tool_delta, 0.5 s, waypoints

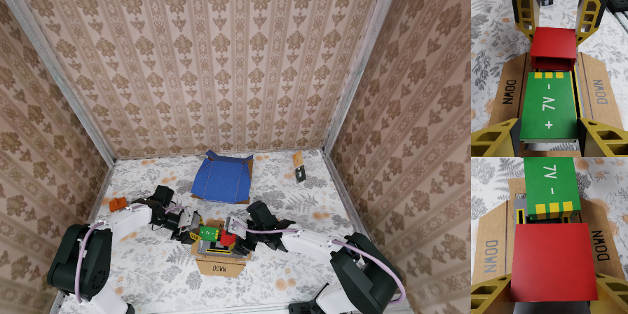R -12 809 330, -69 71 15, 20 -1 98, 54. L -143 789 351, 82 57 -7, -9 1 -100, 47. Camera 896, -1 74 67, 100 1 0

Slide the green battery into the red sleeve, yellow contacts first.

R500500500500500500458 L510502507500500499455
